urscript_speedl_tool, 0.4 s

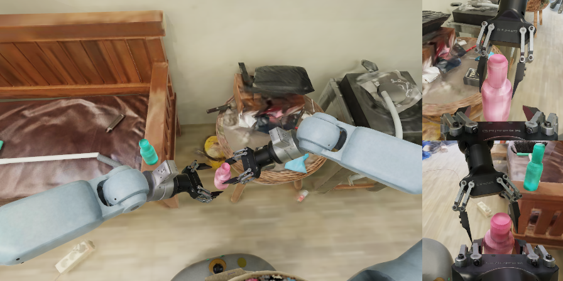R 38 689 266, -76 65 -11, -14 0 99, 52. L 17 707 257, 70 64 31, 40 1 -92, 86. Camera 939, 0 87 49, 100 0 0

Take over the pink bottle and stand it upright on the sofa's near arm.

speedl(in_tool([0.000, 0.000, 0.000, 0.00, 0.00, 0.00]), a=5) # right
rq_move(227) # right
speedl(in_tool([-0.001, -0.001, 0.052, -0.01, 0.00, 0.00]), a=5) # left
rq_move(145) # left
